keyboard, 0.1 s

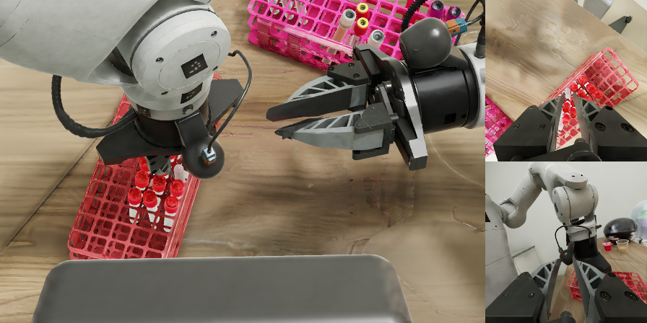R 44 600 334, -97 -1 -23, -22 29 93, 26. L -55 749 362, 1 100 0, -86 0 -51, 20. Camera 842, 1 90 44, 100 -1 0

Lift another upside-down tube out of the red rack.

L> a1 f1 x1
